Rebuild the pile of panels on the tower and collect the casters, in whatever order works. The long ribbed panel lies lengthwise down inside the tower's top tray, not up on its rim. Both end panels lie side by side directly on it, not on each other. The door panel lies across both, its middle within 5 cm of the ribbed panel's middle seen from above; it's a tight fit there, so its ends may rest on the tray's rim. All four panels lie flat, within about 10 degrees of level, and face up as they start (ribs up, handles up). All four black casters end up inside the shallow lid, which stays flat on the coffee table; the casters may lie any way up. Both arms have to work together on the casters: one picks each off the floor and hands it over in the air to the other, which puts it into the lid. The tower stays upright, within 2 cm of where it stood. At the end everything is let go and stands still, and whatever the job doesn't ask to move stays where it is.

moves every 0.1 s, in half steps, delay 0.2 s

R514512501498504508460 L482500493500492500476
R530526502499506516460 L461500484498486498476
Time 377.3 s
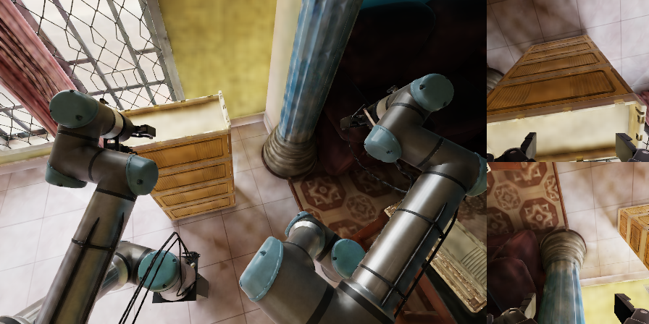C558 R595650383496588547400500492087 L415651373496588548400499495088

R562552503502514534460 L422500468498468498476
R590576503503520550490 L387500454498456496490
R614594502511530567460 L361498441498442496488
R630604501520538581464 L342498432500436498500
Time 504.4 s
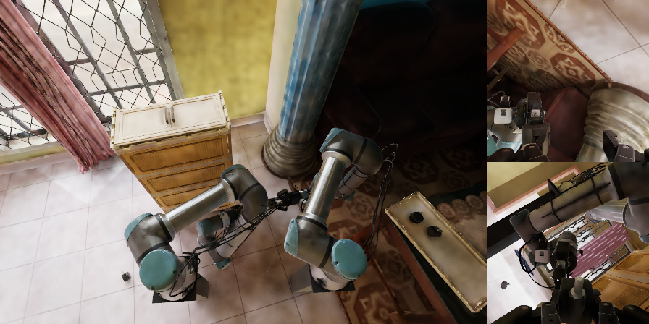C558 R541801376407483468496416555036 L512809373577539550437549560064

R725402430580468504490 L309646516555488515500
R727402428576468502490 L304646512551484519500
R727402426574470498490 L300644510545480524500
R726404424570472494490 L298640506531478526500
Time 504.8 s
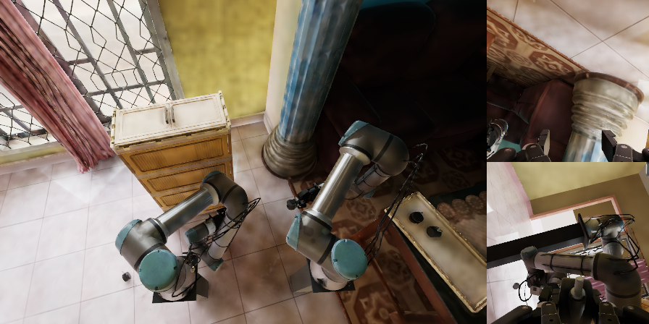C558 R567789368412495452494403523036 L491825375575530559434533567062

R726406424566474491490 L296638502519474527500
R726408422561476487490 L291634495497470524500
R726410420559480483490 L289630489481468519500
R728414418553484475490 L284624475460460510500
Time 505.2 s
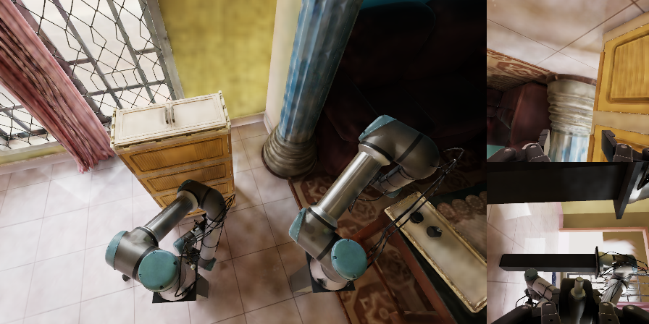C558 R594778360419512443491401492036 L466842376566527570425516564062

R728418416550486469490 L284618465446456503500
R730422414542492460490 L283608447434446493500
R730428414538498454490 L282600433427440490500
R732436410527510443490 L283590417425436488500
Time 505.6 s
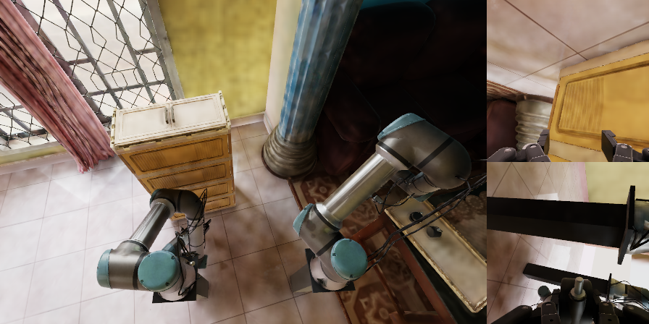C558 R621767350425533442484407468036 L440858375552541575415518549062

R734442408521520433490 L287582405425432488500
R735454406510536423490 L288574391427432490500
R735462406504550416490 L292568383429432492500
R733472406497564412490 L293560372434434495500
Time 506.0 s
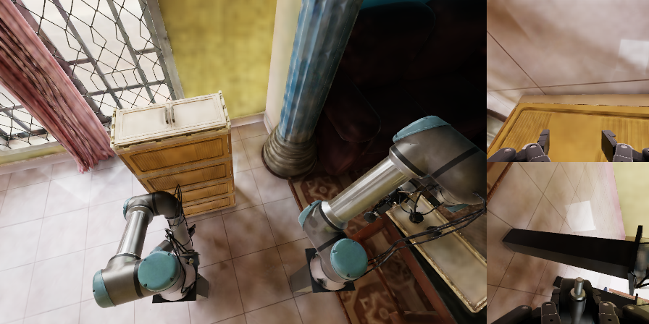C558 R649760340434556450463418457036 L414869366535562570407532518062

R730480408495576410490 L297556366436438499500
R722486408495584412490 L298548358438444503500
R716492411498590414490 L300542354440448505500
R710496413502594418490 L304536350442454507500
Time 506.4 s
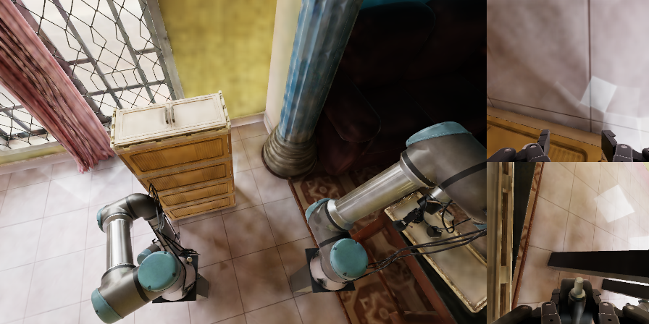C558 R677756330448578465428438470036 L389877352518580558408534482062

R704500413504598420490 L306530346444458507500
R700502416510600423490 L308522342446462507500
R698506416514602425490 L310516340446466505500
R674518425517590435490 L311510337448470505500
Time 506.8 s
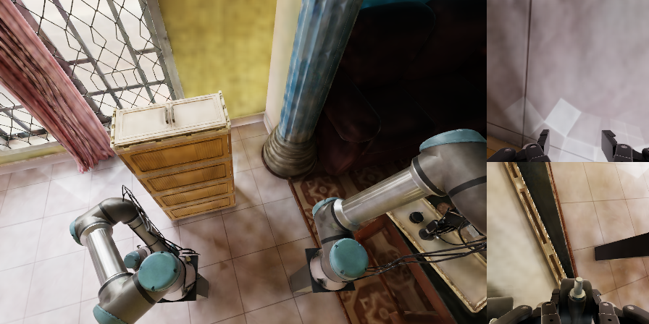C558 R702756320468593481405468503036 L365882335506592539413524456062

R651532434519578443490 L311504335450474503500
R608556450514556459490 L324498343454478500500
R570574464511536473490 L336492352458482498500
R541580478507522486490 L365490377466486498500
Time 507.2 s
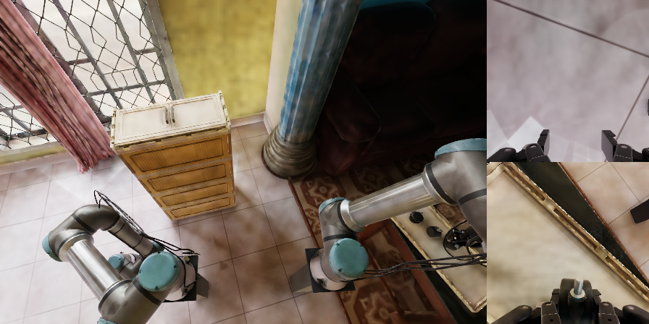C558 R723758311491600495408494538036 L342884316500598518420511441062

R521582487504512492490 L393490399474490497500
R510562491502506496521 L428492434484494499500
R504542494500504498521 L456494458490498499500
R502526496500502500521 L475496477
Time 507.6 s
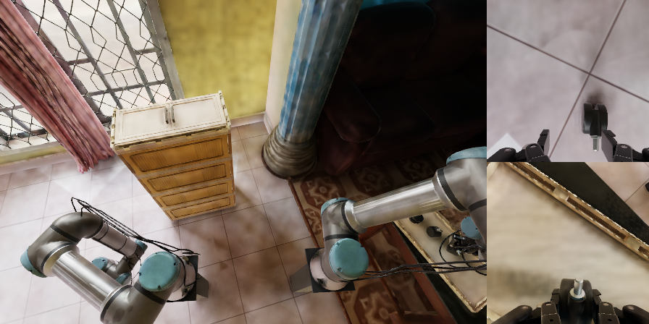C558 R730767308500600499413500548036 L325883300500600503424502435062

R500514496500502500521 L487496489
R500508496500502500520 L492498494
R500504496500500500505 L496498498
R500504498
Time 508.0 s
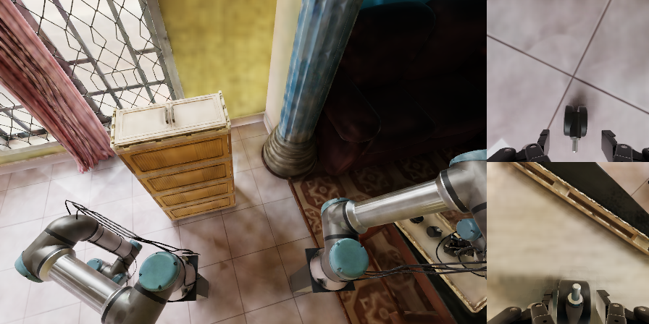C558 R730770308500600499413501549055 L321883297500600500424500435062

R500502498
hold
hold
hold
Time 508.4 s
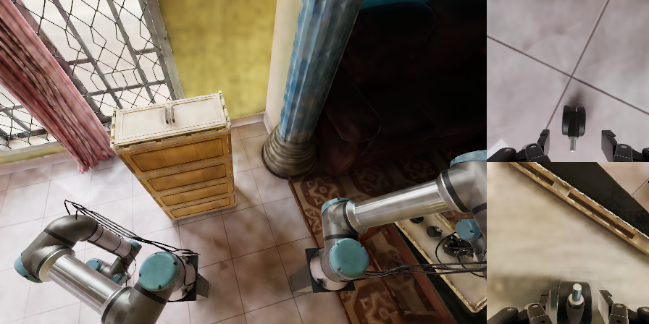C558 R730771308500600499413501549057 L320883296500600500424500435062

hold
R500482500 L500520500500508500500
R500466500 L500538500500518500500
R502442500 L502570500500524500500
R502424500 L504596500500526500500
R504412500 L506602500500520500500
R502404500 L506600500500514500500
R502408500 L506574498500508500500
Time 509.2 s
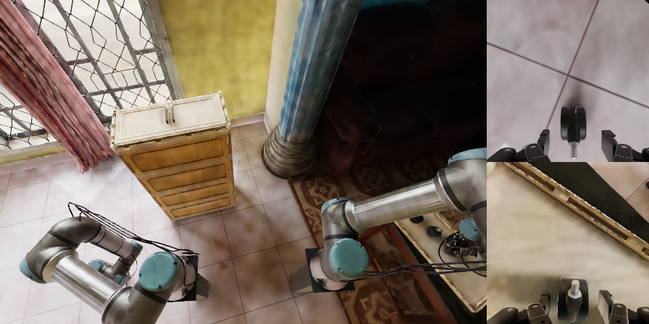C558 R730766308500600500413500549057 L320889297500600500419500441062

R502412502 L506548498
R502436502 L504528498500502498460
R502456502 L504516498500502498460
R502474500 L504508498500500498460
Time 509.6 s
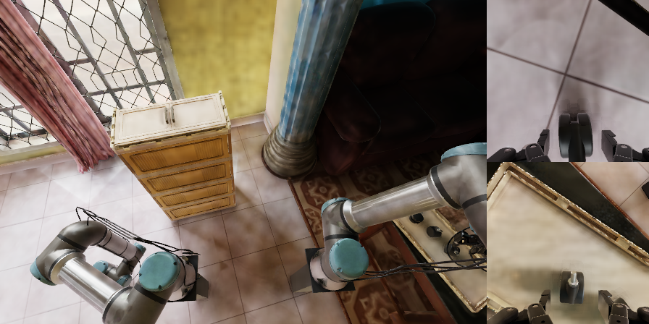C558 R730755308500600500413500549057 L320899297500600500416500445062

R502486500 L504506498
R502492500 L504504498500500500460
R502494500 L504502498500500500463
L504482498500500500463
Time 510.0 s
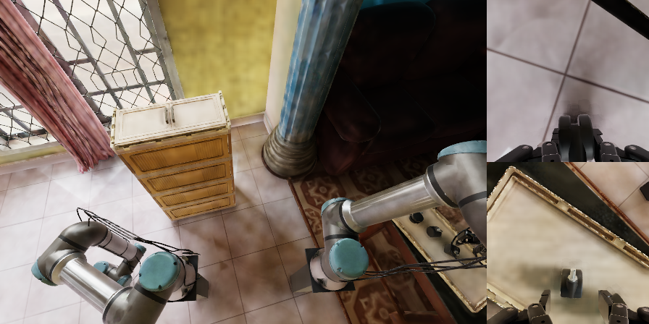C558 R730751308500600500413500549057 L320900297500600500416500445037

L504466498500500500463
L504434498
L496404502
L496400502
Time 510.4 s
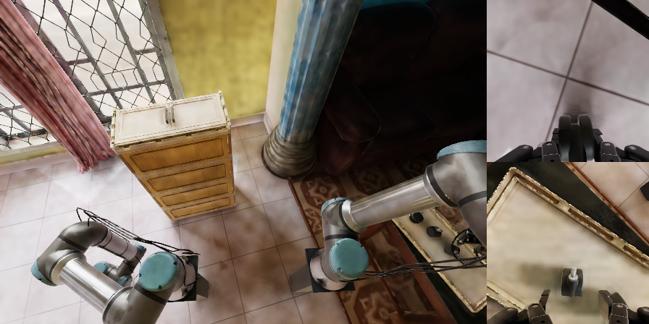C558 R730751308500600499413501549057 L321899296501600500416501445037

L496404502
L498430502
L498452502
L498472502
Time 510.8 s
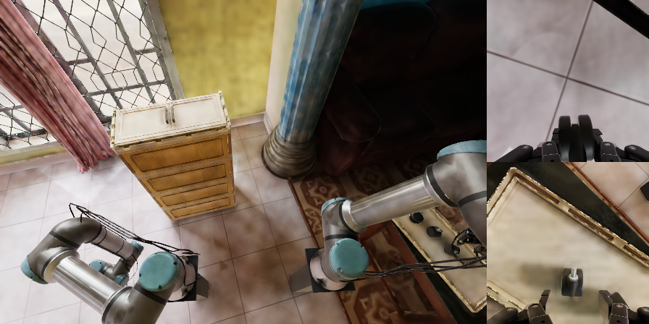C558 R730751308500600499413501549057 L321888296501600500416501445037

L496484502
L496490502
L496492502
L496494502
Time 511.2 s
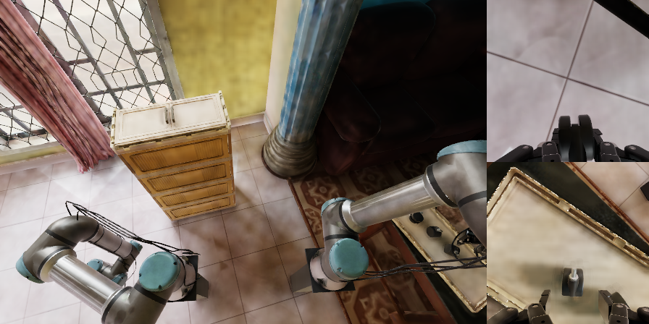C558 R730751308501600499413501549057 L321884296501600500416501445037

L498496502
hold
hold
hold
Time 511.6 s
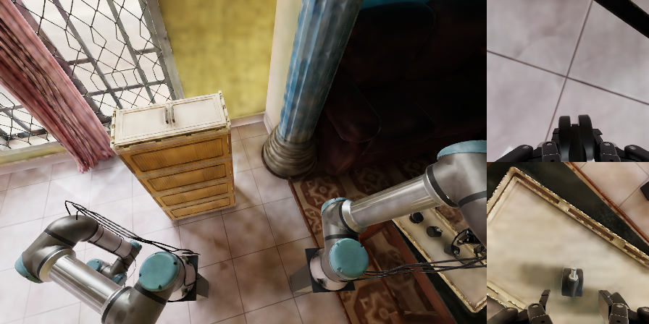C558 R730751308500600499413501549057 L321883296500600500416500445037

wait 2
R482502507498492506515 L517504511502504500490
R465504514495484512515 L531504524506506500490
R423510526491464526515 L567506555516512501490
R388512538488448539515 L600508581524518501490
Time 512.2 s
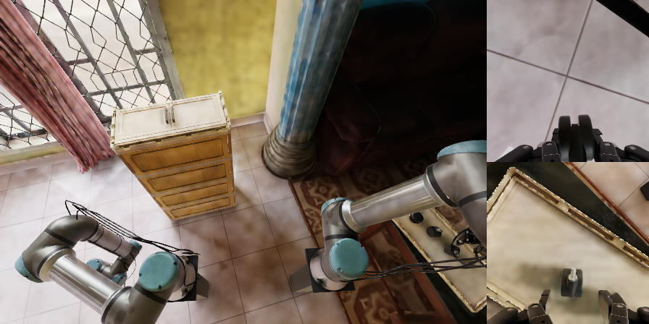C558 R730751308500600499413500549057 L321883297500600501416500446037

R352514550487430551505 L636506609534528500490
R325516557487418559500 L663504630540534500490
R307516564491412567500 L682498643546540498490
R295516565494410570500 L694494648550544495490
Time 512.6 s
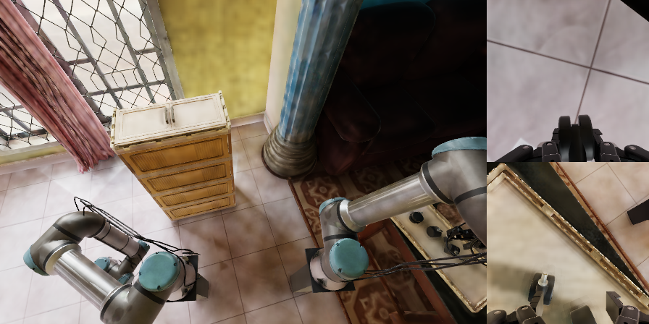C558 R718753312486599494406488531072 L331884306500600510412504452037

R289516567498412572500 L702486648552548495490
R287516567502414574500 L706480648554552495490
R285520567504422576500 L710474643556556495490
R285522565506428576500 L711468639558560495490
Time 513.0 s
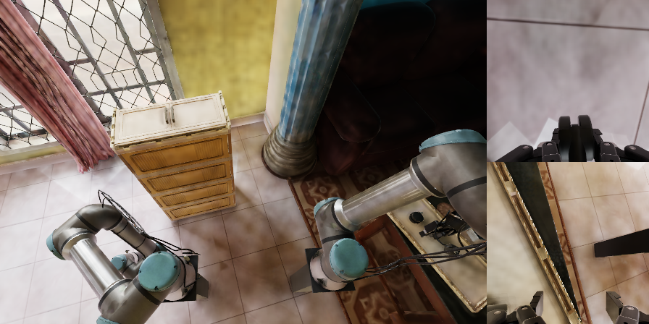C558 R694755320463591481408462497072 L353883324504596529406513470037

R285528565506436574500 L715462635560564495490
R285532567506444572500 L717456631562568497490
R287538567503454568500 L719448625564572499490
R289542569501462566500 L720444619566574503490
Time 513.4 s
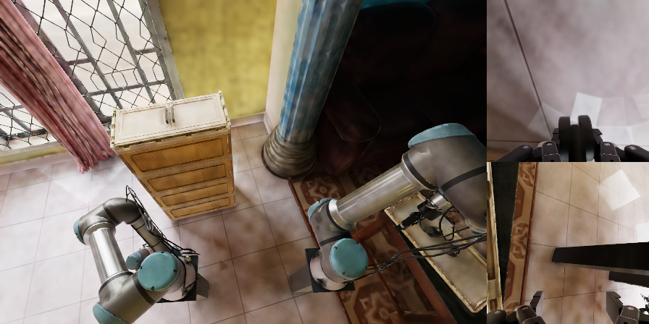C558 R668758328444577468429436470072 L378880342515586549402519497037

R291548569499472560500 L724436609570578506490
R291554571497478556500 L726432603575580508490
R293560571495486550500 L729424588579580512490
R293564571492490546500 L730420578583580514490
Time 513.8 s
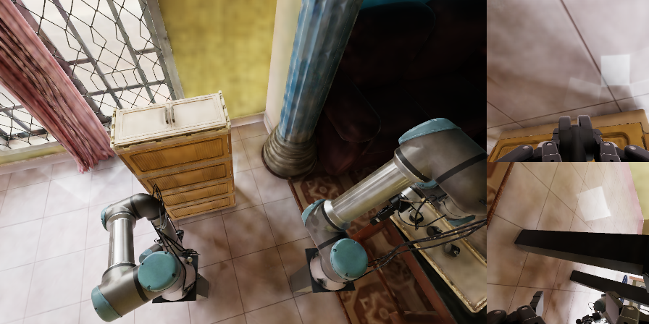C558 R642763337431560458456420459072 L404873358532570564406513532037

R295566571492496544500 L732410562585576516490
R295570569494498540500 L733404548587572516490
R297572569496502538500 L732394530583564514490
R297574569498504538500 L729388516577558510490
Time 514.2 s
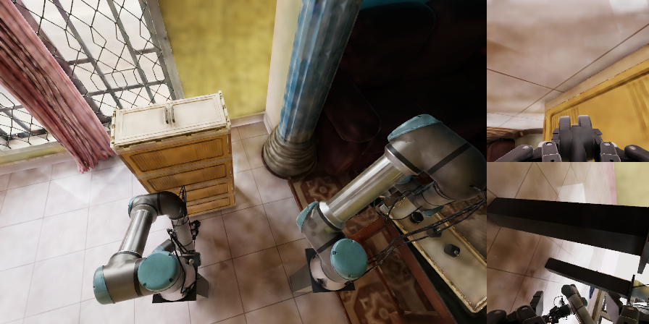C558 R618771346423544453475412459072 L431864369551550570422492562037

R299576568500508536500 L725380504564554503490
R299578568502510536500 L720374499554550499490
R299580568504512534500 L718368493540548496490
R299582568506514532500 L716364493528544497490
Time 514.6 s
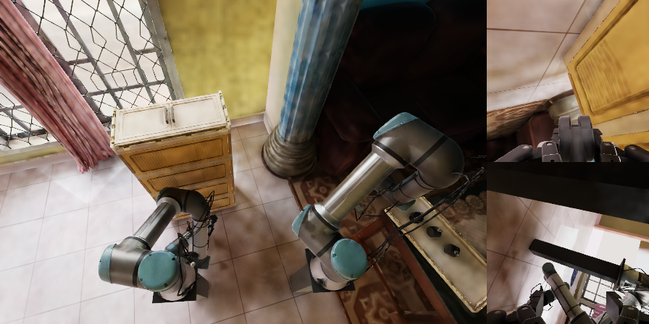C558 R593780354416530454489409461072 L459851373567530568441466573037

R299584568508518530500 L714360491518542499490
R301586568509522528500 L712360491510538499490
R311582564509524526500 L710358489504534504490
R319580561511526523500 L708356487500532506490
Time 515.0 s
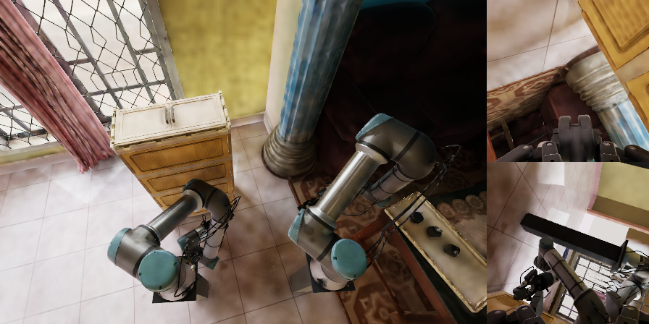C558 R569790363410519460499409459072 L485835372579521557455456578037

R350566550509522520500 L694362488498526508490
R378554540507520516500 L682370487497522510490
R419536528505514510500 L648392488497516510490
R451522517504508506500 L620412488498510508490
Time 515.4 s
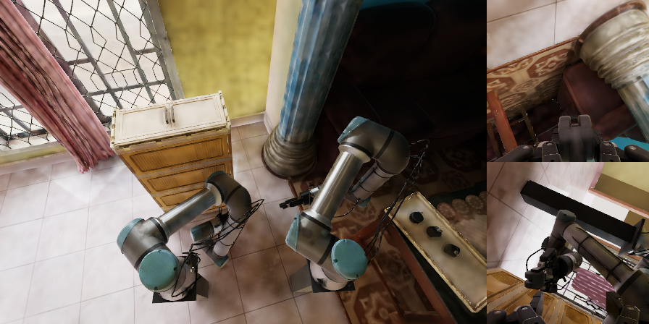C558 R547799370405511470504411455072 L510818372586522546467455583037

R474514509 L580440492498506506490
R488508505 L548464494
R494504504 L526482497
R498502502 L512492499
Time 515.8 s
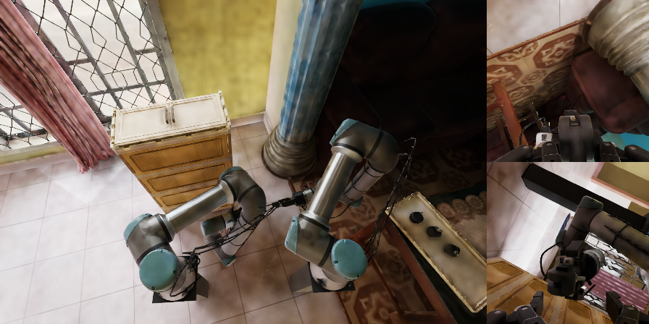C558 R540802372404508474505412454072 L525806370588525541473454585037

L506496500
hold
hold
hold
